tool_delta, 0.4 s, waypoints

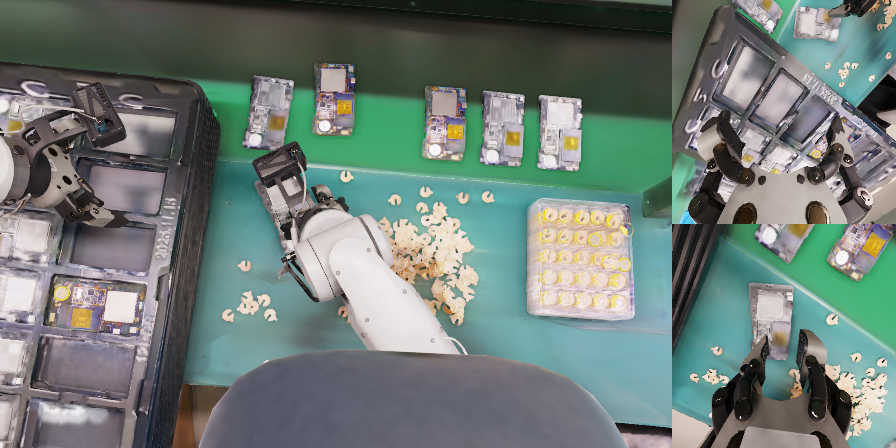R -45 977 235, -23 86 46, 89 0 45, 38. L -299 810 232, 37 90 22, 51 0 -86, 120. Camera 1028, 0 98 21, 100 0 0

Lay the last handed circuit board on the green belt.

R494496515501504499501 L500499500500500500501
